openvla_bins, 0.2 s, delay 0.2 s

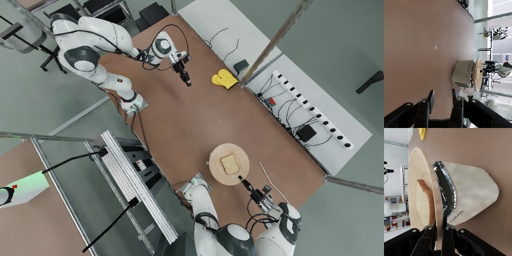R 360 371 833, -51 -57 64, 33 55 77, 10. L -23 -338 870, 52 76 40, 32 27 -91, 36. Camera 1094, 1 -17 -99

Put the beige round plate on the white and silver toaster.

128 128 128 128 128 128 0 128 128 128 128 128 128 101
